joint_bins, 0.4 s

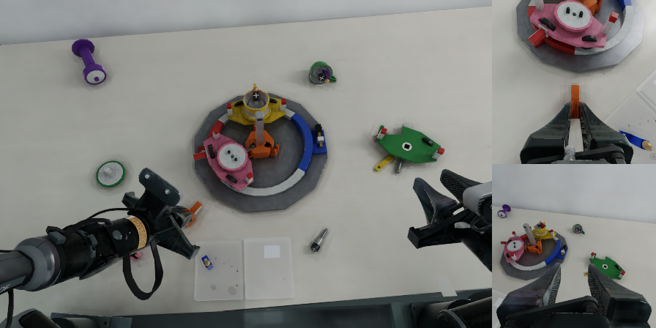R joints 12 17 -17 3 31 -3, 183 -256 223, 87 24 -42, 26 -97 -2, 37. L joints -29 87 -14 29 -15 -24, 212 136 52, 44 -40 -80, -66 -75 2, 14. Camera 2 0 695, 43 2 -90, -4 -100 -4

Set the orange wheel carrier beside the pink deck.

128 128 128 128 128 128 63 128 128 128 125 126 130 70
